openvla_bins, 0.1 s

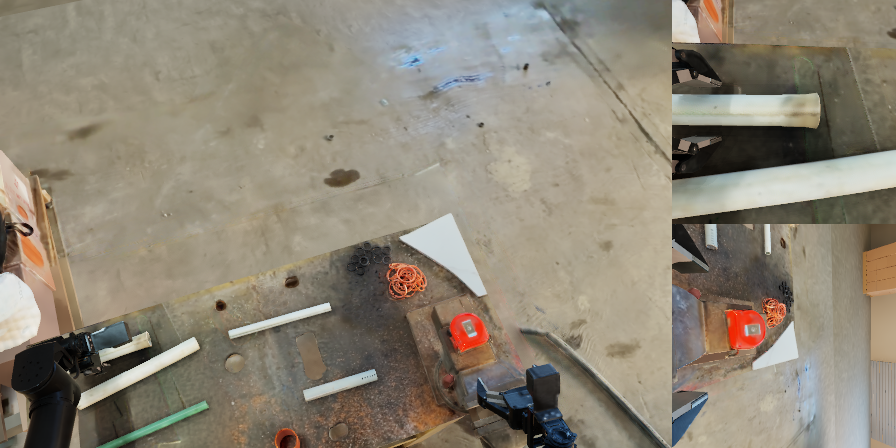R 334 296 1087, -18 -42 89, 98 -19 11, 107. L -570 318 1316, 1 28 96, 36 90 -26, 51. Camera 1337, 0 -49 -87

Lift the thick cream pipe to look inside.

128 128 128 128 128 128 255 134 125 116 128 131 124 123
